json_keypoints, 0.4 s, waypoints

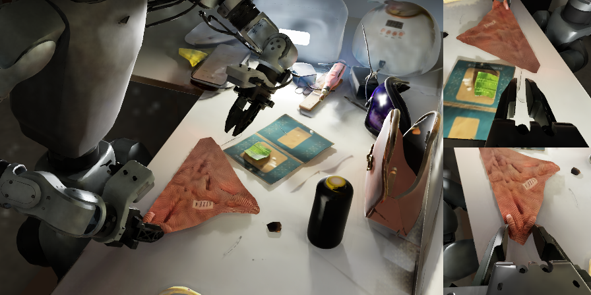R 137 -113 10, 23 67 -70, 95 -32 1, 37. L 161 158 25, -27 -72 -64, -94 35 0, 13. Camera 478 -605 638, -32 72 -62, 91 41 0
{"right": {"points": [108.7, -193.6, 94.8, 109.6, -103.8, 10.3, 163.5, -122.0, 10.6]}, "left": {"points": [193.4, 243.8, 101.4, 145.5, 163.3, 24.7, 176.4, 151.7, 24.6]}}

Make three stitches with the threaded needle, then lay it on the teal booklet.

{"right": {"points": [108.7, -193.6, 94.8, 127.1, -109.7, 10.4, 146.1, -116.1, 10.6]}, "left": {"points": [192.9, 246.0, 84.1, 144.3, 165.7, 7.5, 176.2, 154.0, 7.1]}}
